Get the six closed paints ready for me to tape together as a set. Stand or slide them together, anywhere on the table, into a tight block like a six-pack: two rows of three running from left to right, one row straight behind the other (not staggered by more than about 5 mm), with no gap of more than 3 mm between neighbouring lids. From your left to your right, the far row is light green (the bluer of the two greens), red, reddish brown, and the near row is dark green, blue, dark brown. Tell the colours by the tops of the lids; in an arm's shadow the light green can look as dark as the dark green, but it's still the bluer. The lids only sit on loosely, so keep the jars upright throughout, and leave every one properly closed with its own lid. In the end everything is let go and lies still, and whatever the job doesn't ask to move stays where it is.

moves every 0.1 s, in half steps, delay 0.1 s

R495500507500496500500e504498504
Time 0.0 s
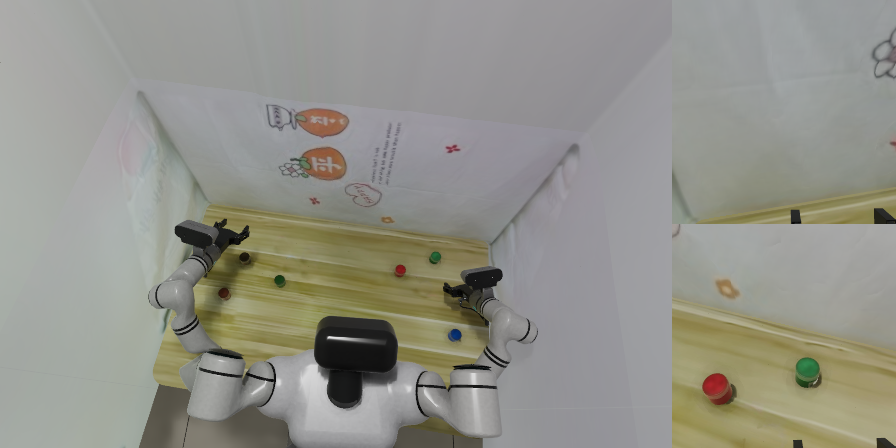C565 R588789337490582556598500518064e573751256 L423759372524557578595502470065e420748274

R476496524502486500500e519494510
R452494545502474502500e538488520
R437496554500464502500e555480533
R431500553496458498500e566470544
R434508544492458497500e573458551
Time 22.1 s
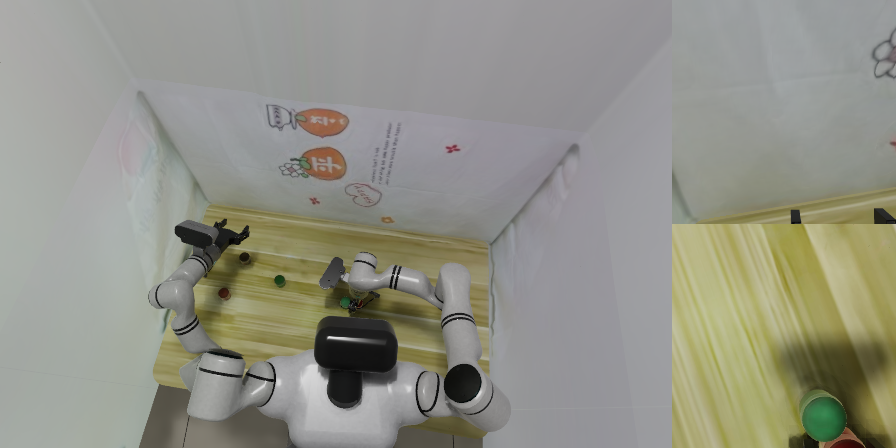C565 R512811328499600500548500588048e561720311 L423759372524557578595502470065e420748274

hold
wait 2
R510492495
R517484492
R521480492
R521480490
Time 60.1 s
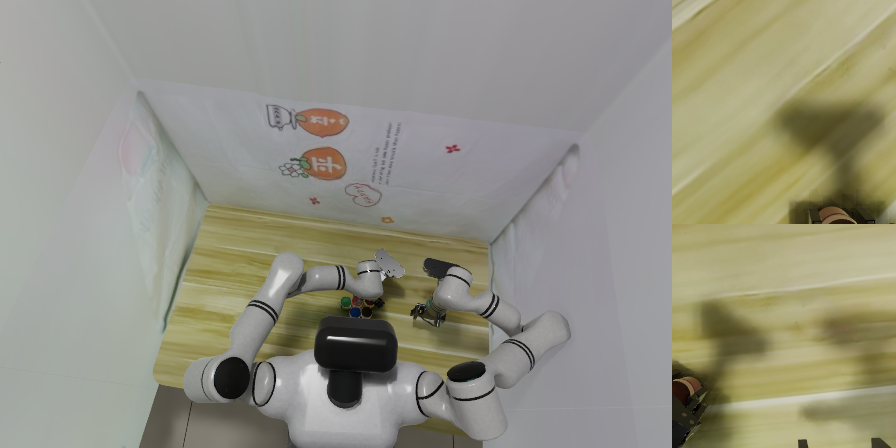C565 R561791311500600500597500476056e605718285 L525811330511599509566499425034e466713316

L490502497e499486506
L489502495e499484506
L494500497
L496500498
hold
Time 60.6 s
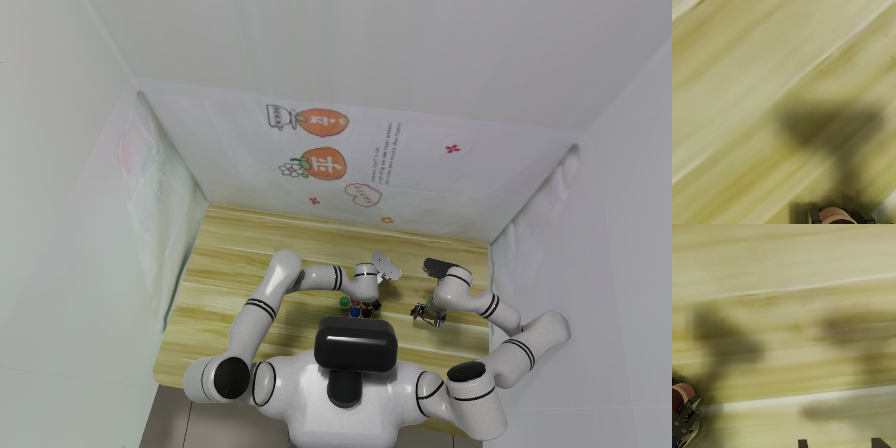C565 R561791311500600500597500476056e605718285 L522811329511599509566499425034e465711318

hold
L498500498500500502516
L498500498500500502516
L500500498500500500511
hold
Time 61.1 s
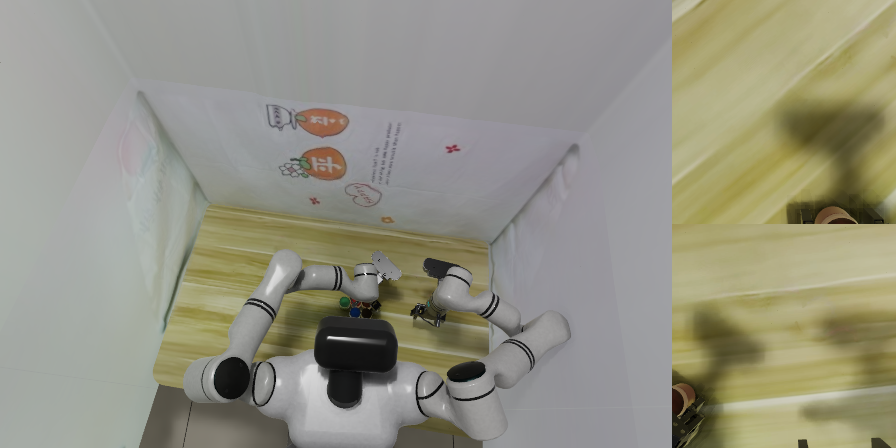C565 R561791311500600500597500476056e605718285 L522811329511599509566500425048e465711318

hold
hold
hold
L498492500
L498484500
L498488502
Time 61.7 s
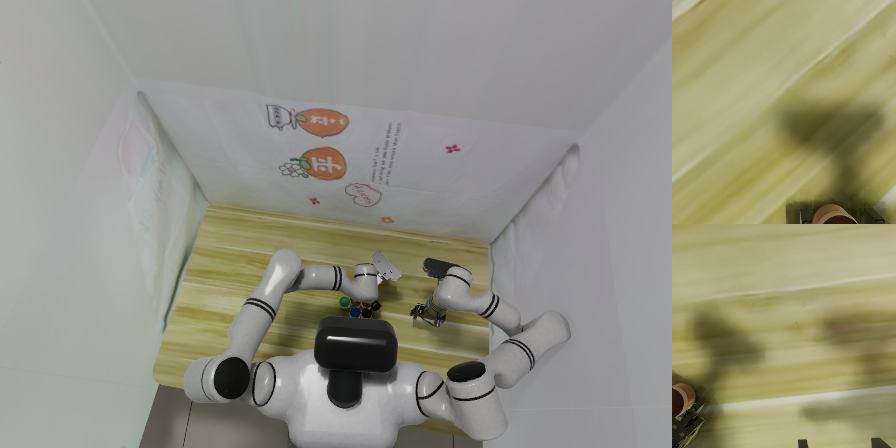C565 R561791311500600500597500476056e605718285 L522810328511599509566500425049e464710318

L502494502
hold
hold
L500480498
L500460496
L480468484
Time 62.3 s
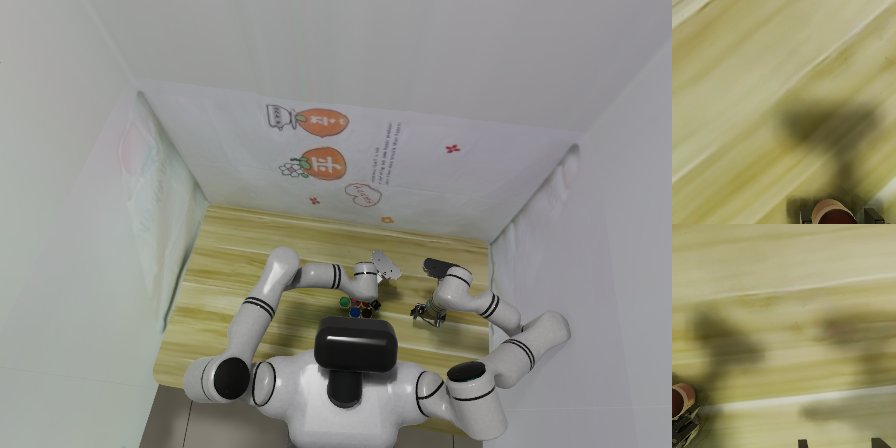C565 R561791311500600500597500476056e605718285 L522807328511599509566500425049e463709319

L459484468
L444496461
L446498465
L451500467
L470500481
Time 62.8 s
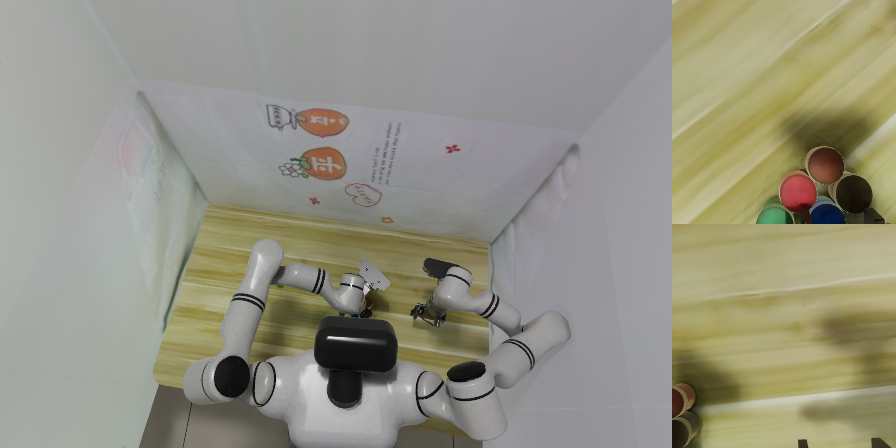C565 R561791311500600500597500476056e605718285 L511803317511599509566499425049e454706323

L477500486502500502505
L476498484502500500505
L474500482
L479500490
L485500489
